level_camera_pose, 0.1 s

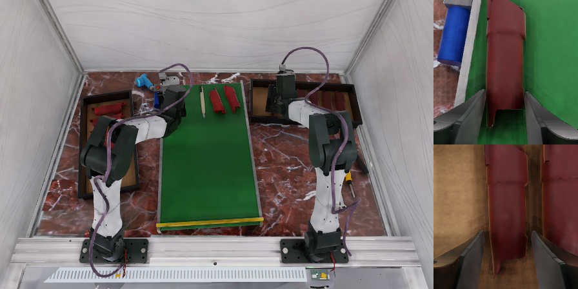R 248 921 726, 5 67 74, 100 2 -8, 46. L -151 891 694, -12 49 86, 99 -1 14, 36. Camera 952, 1 86 51, 100 -1 0
R562730431505567574600502492046 L462723423488549586599499514036

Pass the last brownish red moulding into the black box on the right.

R562730431506567574600501491045 L463712422493550586600500508016
